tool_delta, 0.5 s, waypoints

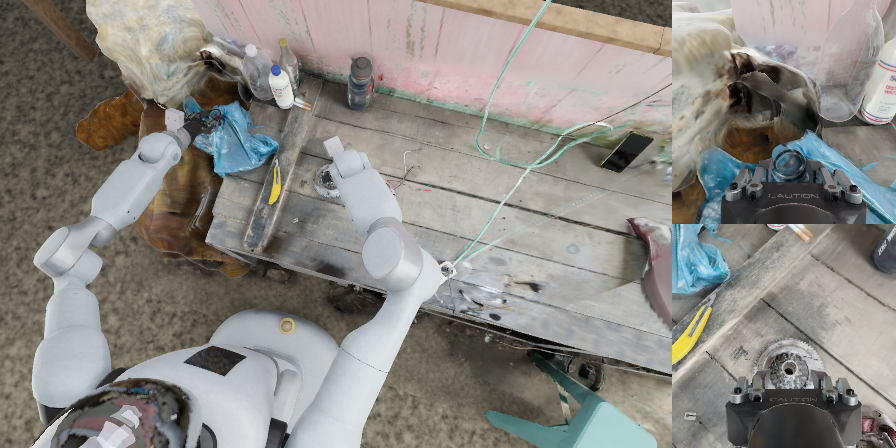R -12 1167 429, -15 94 31, 91 1 42, 55. L -403 1182 645, 26 64 72, 94 1 -35, 44. Camera 1246, 0 97 23, 100 0 0

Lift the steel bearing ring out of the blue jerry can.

R500500500500500500501 L526500458500500500456
